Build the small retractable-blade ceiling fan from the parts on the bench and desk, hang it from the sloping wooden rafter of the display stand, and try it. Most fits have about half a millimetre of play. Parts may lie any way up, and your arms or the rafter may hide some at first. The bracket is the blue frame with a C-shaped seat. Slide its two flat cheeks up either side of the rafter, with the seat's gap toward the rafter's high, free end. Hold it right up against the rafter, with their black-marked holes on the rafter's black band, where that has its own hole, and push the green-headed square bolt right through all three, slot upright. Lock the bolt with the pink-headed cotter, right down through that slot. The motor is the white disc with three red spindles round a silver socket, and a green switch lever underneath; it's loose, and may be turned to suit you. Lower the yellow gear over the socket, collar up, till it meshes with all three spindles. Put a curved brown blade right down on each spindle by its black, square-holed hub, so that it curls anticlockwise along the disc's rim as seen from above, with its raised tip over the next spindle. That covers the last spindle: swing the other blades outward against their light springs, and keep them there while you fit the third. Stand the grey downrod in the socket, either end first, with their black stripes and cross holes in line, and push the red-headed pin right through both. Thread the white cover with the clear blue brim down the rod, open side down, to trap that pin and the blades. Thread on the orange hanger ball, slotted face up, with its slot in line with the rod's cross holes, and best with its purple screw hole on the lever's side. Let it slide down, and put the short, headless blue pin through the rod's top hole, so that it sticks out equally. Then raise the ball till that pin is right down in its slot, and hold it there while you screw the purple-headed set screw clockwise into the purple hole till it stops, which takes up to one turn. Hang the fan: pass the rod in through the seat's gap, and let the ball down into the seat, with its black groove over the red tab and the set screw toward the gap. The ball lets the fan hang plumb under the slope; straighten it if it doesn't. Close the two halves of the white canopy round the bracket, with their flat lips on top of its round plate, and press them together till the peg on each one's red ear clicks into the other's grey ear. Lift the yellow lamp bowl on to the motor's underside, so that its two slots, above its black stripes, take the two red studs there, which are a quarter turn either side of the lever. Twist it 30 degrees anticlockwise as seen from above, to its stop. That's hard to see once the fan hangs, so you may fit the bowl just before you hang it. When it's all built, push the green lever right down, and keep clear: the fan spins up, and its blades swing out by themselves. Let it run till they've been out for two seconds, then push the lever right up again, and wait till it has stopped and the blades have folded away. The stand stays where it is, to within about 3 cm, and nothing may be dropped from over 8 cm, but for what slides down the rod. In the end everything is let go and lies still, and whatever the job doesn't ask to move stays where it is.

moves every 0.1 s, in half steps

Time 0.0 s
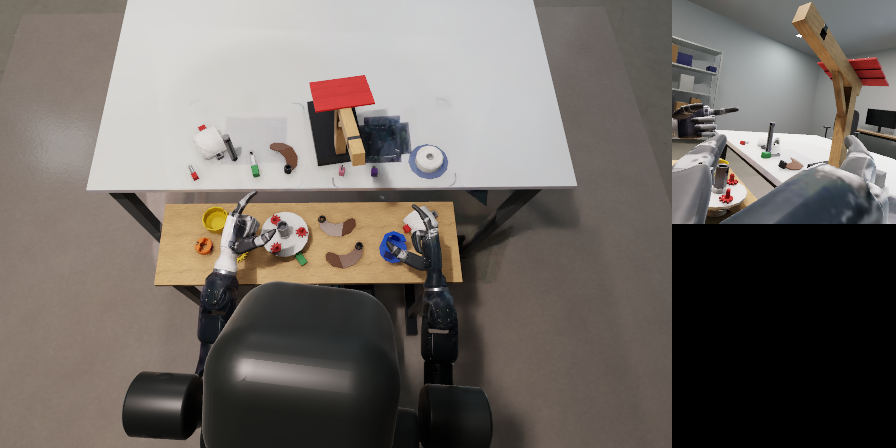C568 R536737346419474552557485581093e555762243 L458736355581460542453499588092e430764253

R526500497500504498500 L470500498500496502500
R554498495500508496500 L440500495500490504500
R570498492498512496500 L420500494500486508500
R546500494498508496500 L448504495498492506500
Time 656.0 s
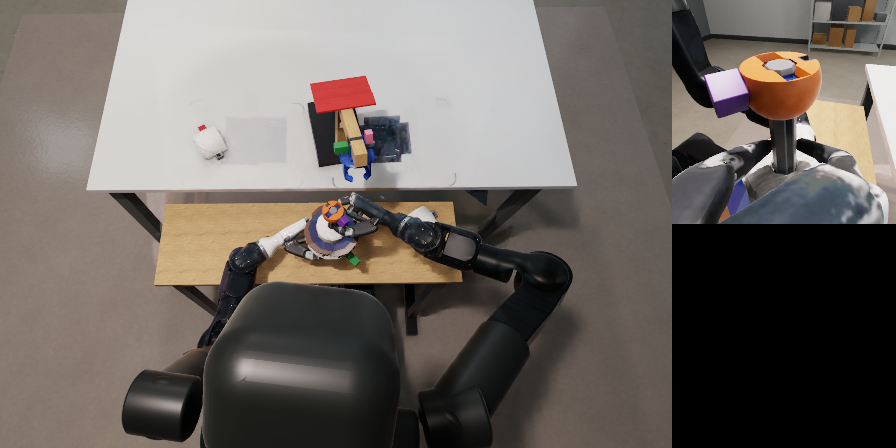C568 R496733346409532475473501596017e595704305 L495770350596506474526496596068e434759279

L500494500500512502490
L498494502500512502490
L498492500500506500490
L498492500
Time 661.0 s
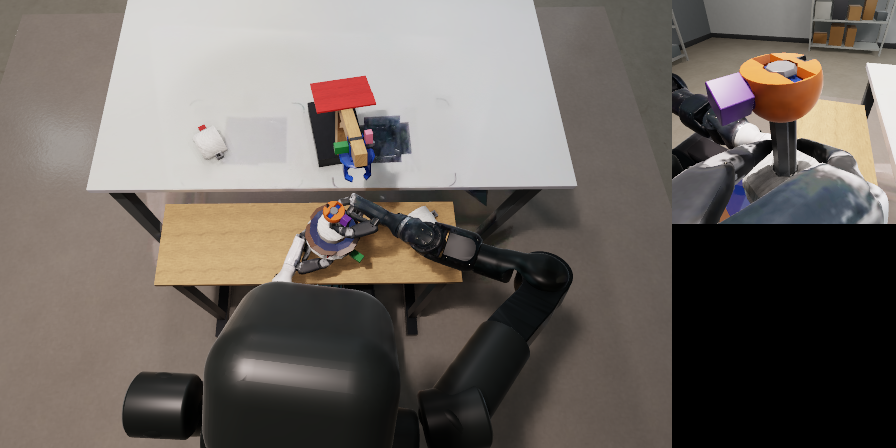C568 R496734346409533474473501596017e595704305 L495765348592501540460494592068e445763249

L496522504
L496518502
R498496502 L496516502
R498496502 L496514502
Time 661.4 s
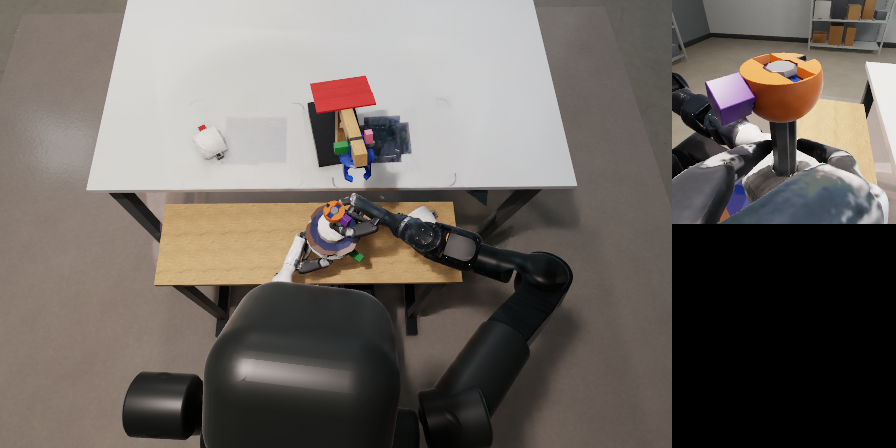C568 R497734347409533475474501596017e595704305 L495765349592501539461493592068e444763250

R498496500 L496514502
R498496500 L496514500
R498496500 L496514500
R498496500 L496512500
L498510500
L498510500
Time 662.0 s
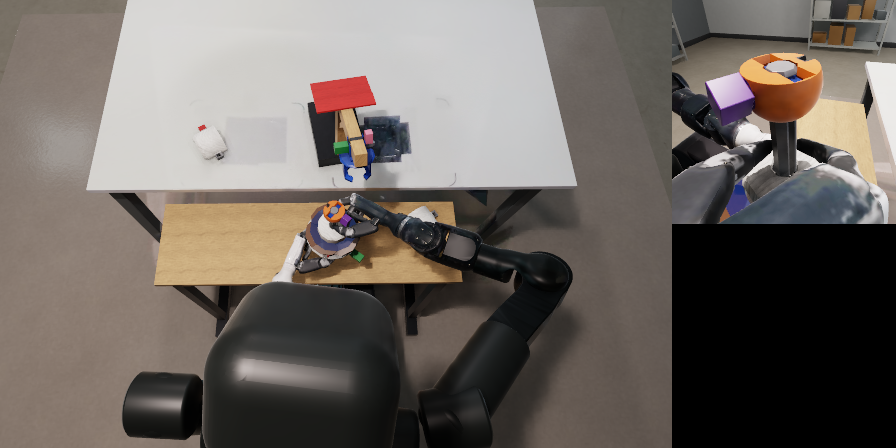C568 R497734347409533475474502596017e595704305 L495765349592501539461493592068e444763250

L498508500
L498508500
L498508500
L498506500
L498506500
L498506500
L498506500
L498504500
L498504500
L498504500
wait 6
L500498500
L500492500
L500488498
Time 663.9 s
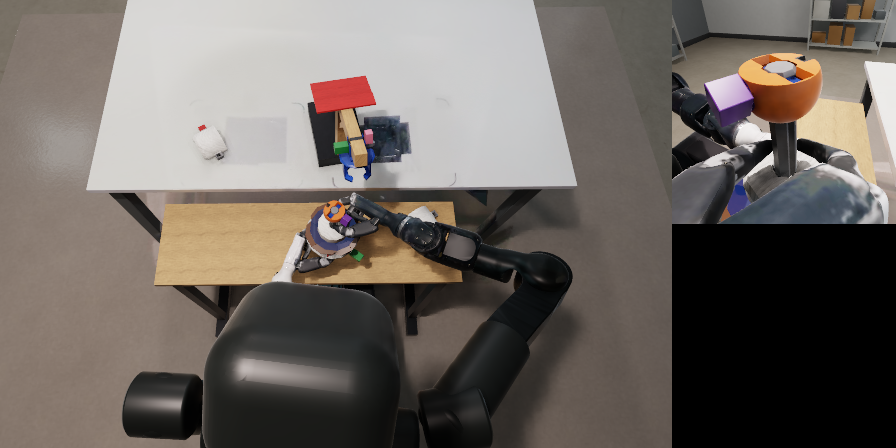C568 R497734347409533475474501597016e595704305 L495765349592502540460493592068e444763251

L500484498
L502488498e486502503
R502504500 L504492498e486502503
R502504500 L504492498
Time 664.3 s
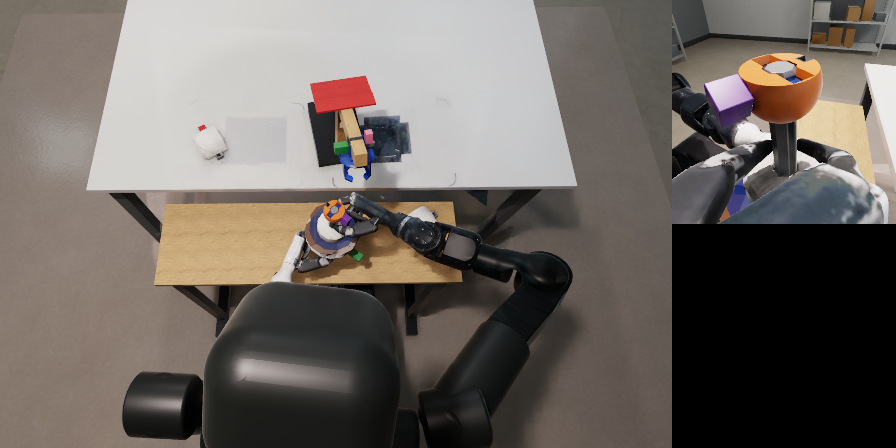C568 R496734347409533475474501596016e595704305 L495765349592503540460494592068e442764251

L504492498
R502504500 L504492498
L504492498
L504492500
L502492500
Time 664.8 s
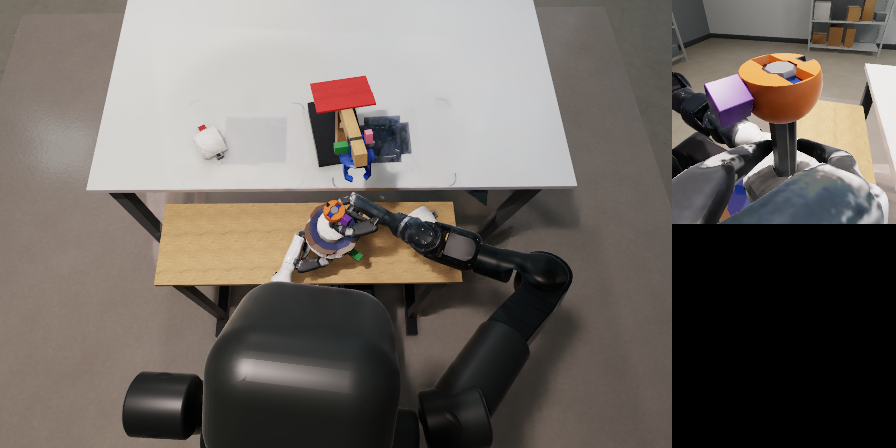C568 R496734347409533475474501596016e595704305 L494765349592503540460494592068e442764251

L502492500
L502494500
L502494500
L502494500
L502496500
L502496500
L502496500
L502496500
L500496500
hold
L500498500502500500527
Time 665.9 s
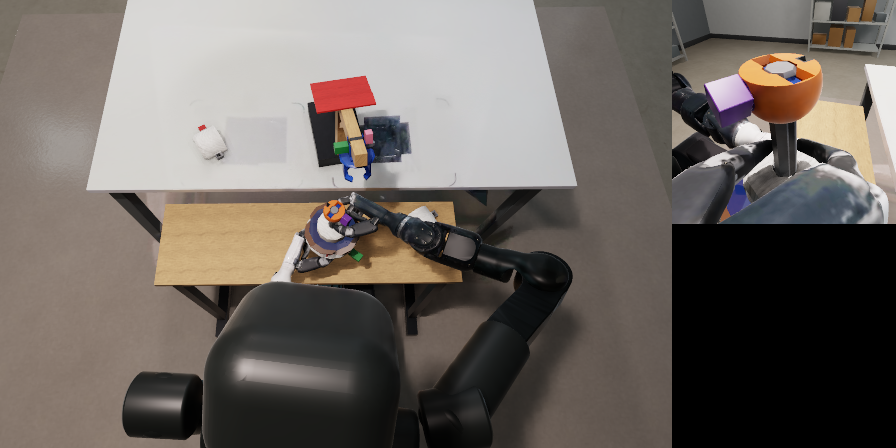C568 R496733347409532475474501596016e595704305 L495765349592503540460494592068e442764251

L500498500502500500527
L500498500502500500521
L500498500500500500505
hold
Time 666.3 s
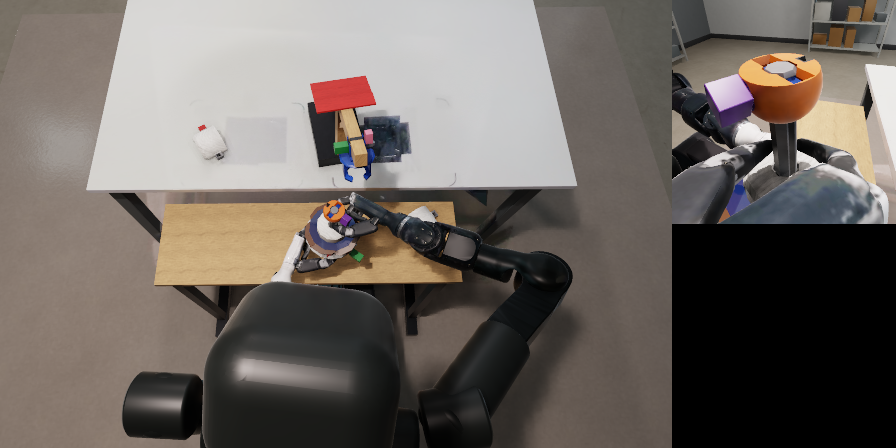C568 R496733347409532475473501596016e595704305 L495764349592503540460494592085e442764250

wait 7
L490500495
L478500491
L469500488
L465502486
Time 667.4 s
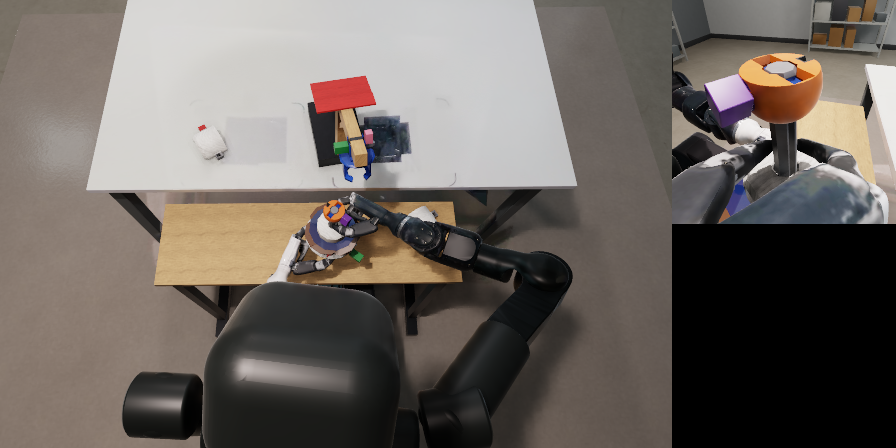C568 R496733347409532475473501596016e595704305 L492764347592503539461494592085e440764249

L465502488
L471504490
L478502491
L486500495
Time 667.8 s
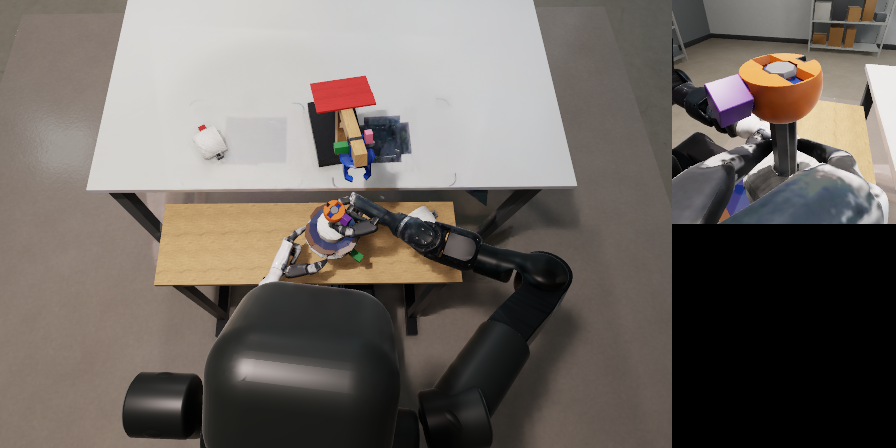C568 R496733347409532475473501596016e595704305 L487765346592503540461494592085e437764247

L486498495
L484498495
L482500493
L482500493
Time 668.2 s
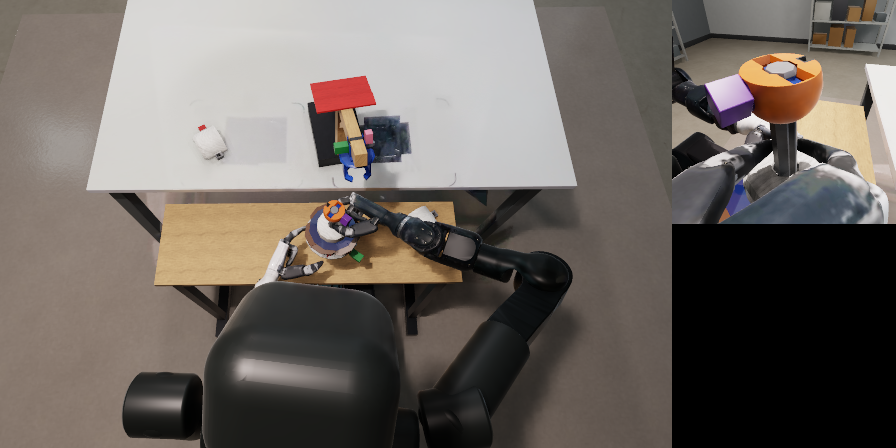C568 R496734347409532475473501596016e595704305 L485765345592503540461494592085e435764245

L486500495
L492498498
L496498498
L498498500
L498498500
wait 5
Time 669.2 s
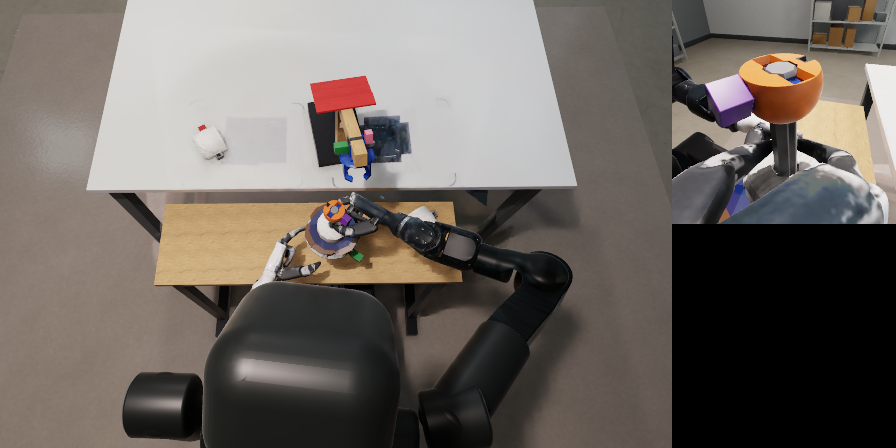C568 R496734347409532475473501596016e596704305 L484765344592503540461494592085e434764245

R522478499498514498490
R542456498498530498490
R550442491502536500490
R552444491504538498490
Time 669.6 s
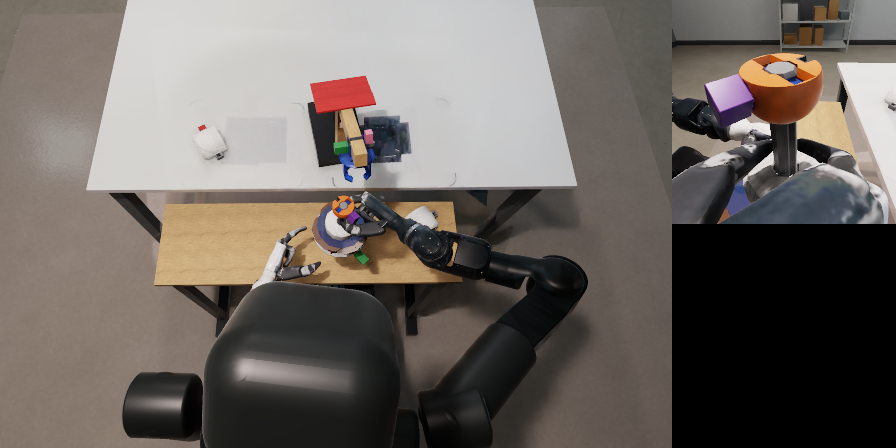C568 R502726346406533493493503600016e600700302 L484764344592503540461494592085e434764245

R545456486500536498490e527448487
R539460486500534498490e518446497
R530456500504532496490
R523452511508532498490
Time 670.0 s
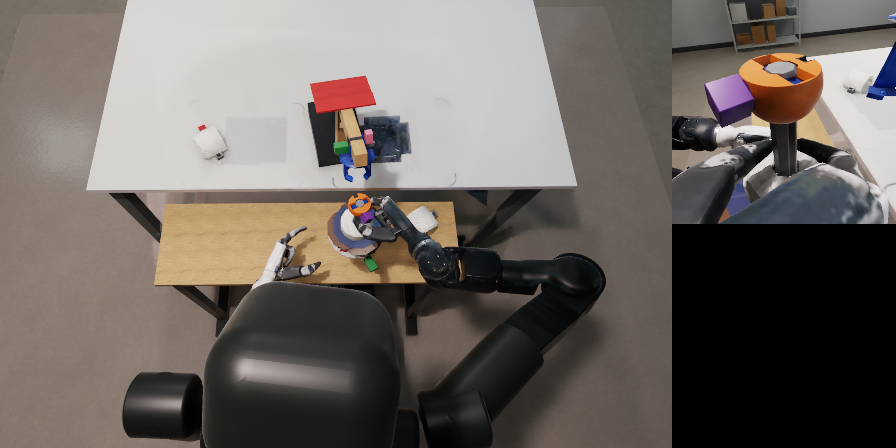C568 R510721345408535516520506598016e603693301 L484764344592503540461494592085e434764245

R511472525506526498490
R500488534504518500490e476474531
R494492536504514500490e472468536
R496486534506512498490
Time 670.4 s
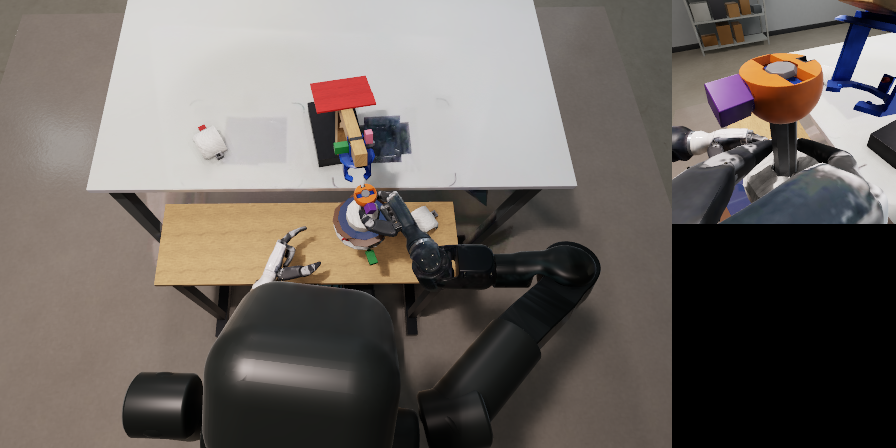C568 R513720351412537529534507594016e600690305 L484764344592503540461494592085e434764245

R494478530508508500490
R493490522506504502490
R493494520e487478515
R495496518e487472515
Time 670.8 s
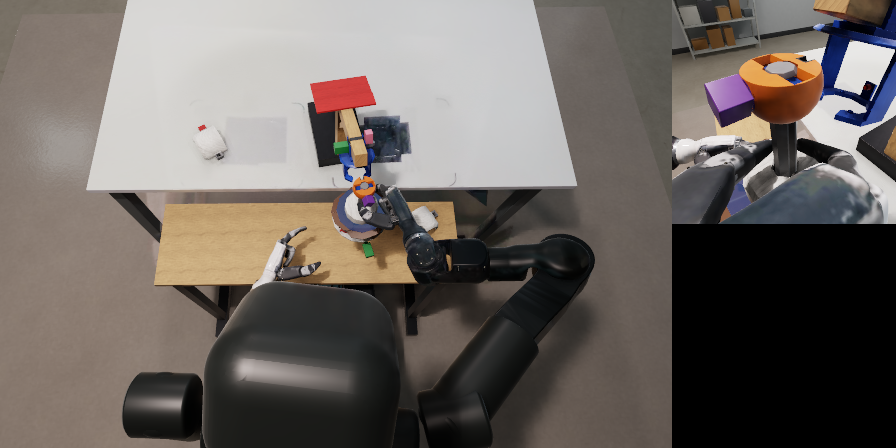C568 R512721355413536532537506593016e597688308 L484764344592503540461494592085e434764245

R495494518506498498490
R493488520506498500490
R495490516
R496492508
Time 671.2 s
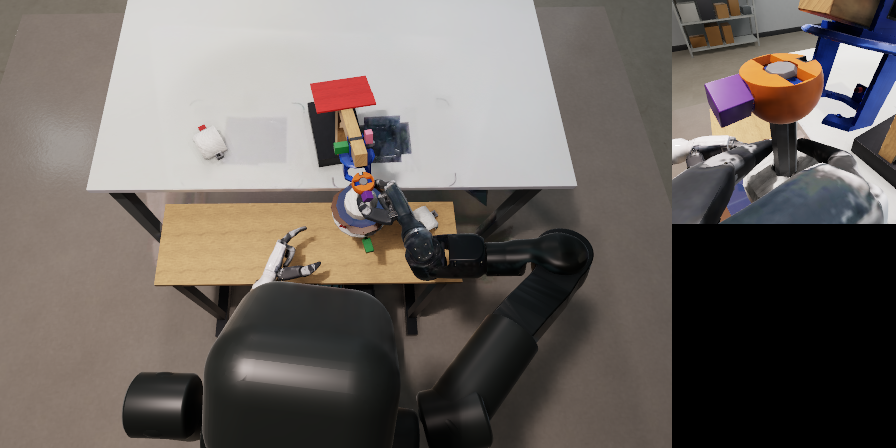C568 R512720357413537533537505593016e596686309 L484764344592503540461494592085e434764245

R496492504
R498494504
R498494504
R498494504
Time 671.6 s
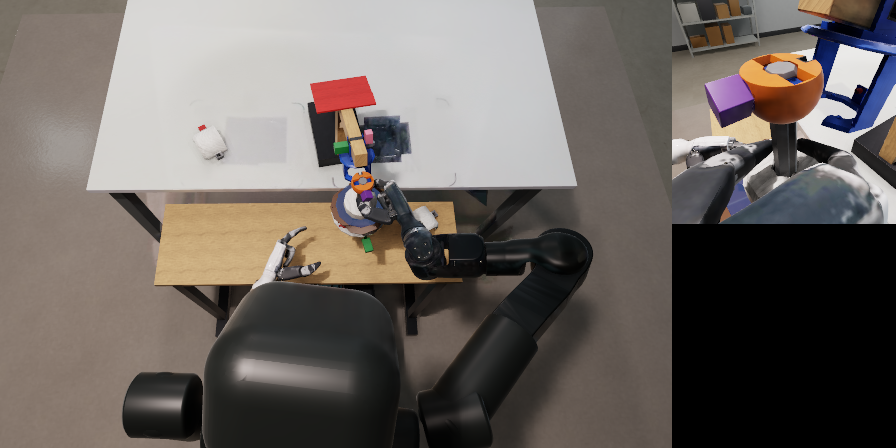C568 R511720357413536533537505593016e596686310 L484764344592503540461494592085e434764245

R498494502
R498496500
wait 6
R498500504
R499502510
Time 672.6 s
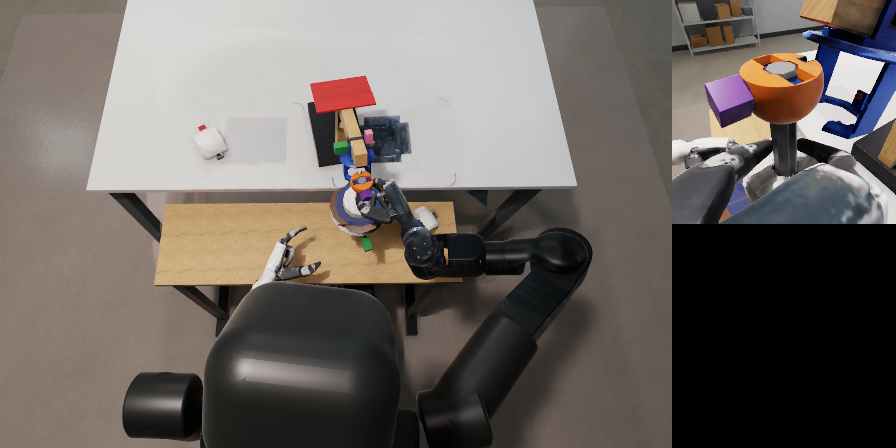C568 R511720358413536533536504593016e596686310 L484764344592503540461494592085e434764245

R499502512
R499502514
R499502516500502500490e489488511
R497504520500504500490e487488513
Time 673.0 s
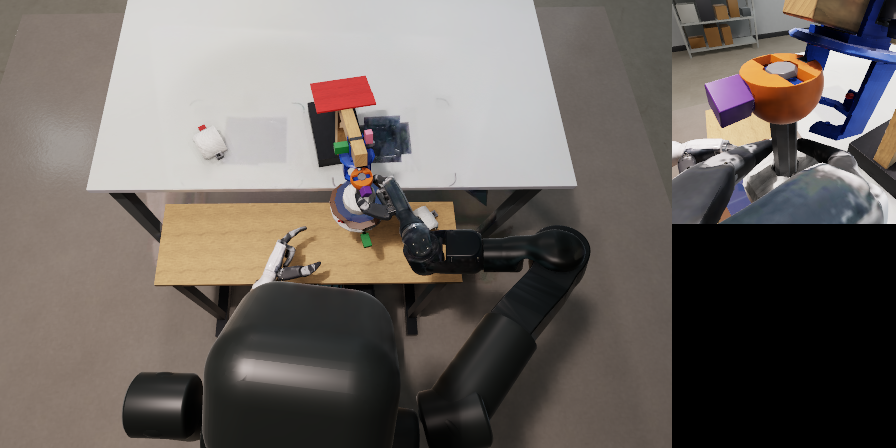C568 R511721361413536533537504593016e594686311 L484764344592503540461494592085e434764245

R495504520500504500490
R495502520500504500490
R497506518
R497506516
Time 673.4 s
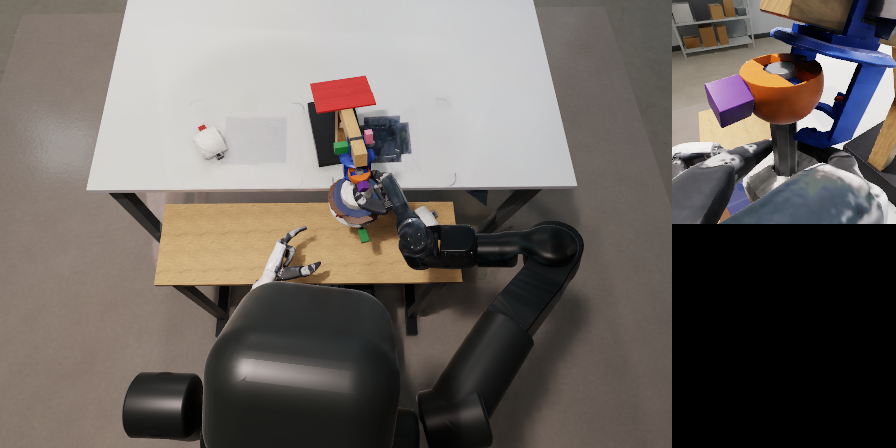C568 R510721364413536535539504592016e592685313 L484764344592503540461494592085e434764245

R497506514498504500490
R497504514
R497502516500504502490
R497500518
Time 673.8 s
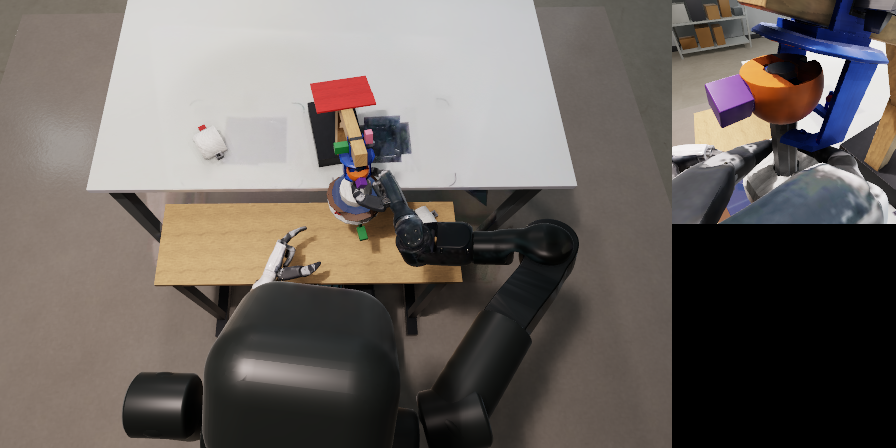C568 R509722366414536536540504591016e591686314 L484764344592503540461494592085e434764245

R497500512e490494507
R498500504e494492504
hold
hold
